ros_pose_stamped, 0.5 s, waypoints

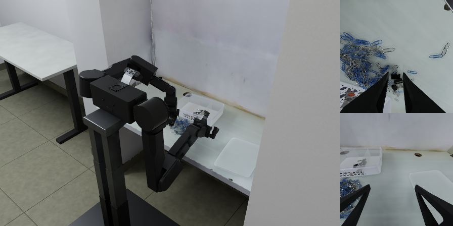R 443 -231 120, 93 0 -36, 0 -100 1, 99. L 414 35 33, 0 0 -100, -56 83 0, 31. Camera -818 -1002 1214, 63 53 -56, 65 -76 0
right_pose: {position: {x: 0.4435, y: -0.2315, z: 0.1198}, orientation: {x: 0.824, y: 0.002, z: 0.566, w: 0.003}}
right_gripper: {position: 0.0994}
left_pose: {position: {x: 0.4137, y: 0.0353, z: 0.0330}, orientation: {x: 0.295, y: -0.955, z: 0.001, w: 0.000}}
left_gripper: {position: 0.0311}

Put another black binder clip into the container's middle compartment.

left_pose: {position: {x: 0.4158, y: 0.0357, z: 0.0129}, orientation: {x: 0.300, y: -0.954, z: 0.002, w: -0.002}}
left_gripper: {position: 0.0228}
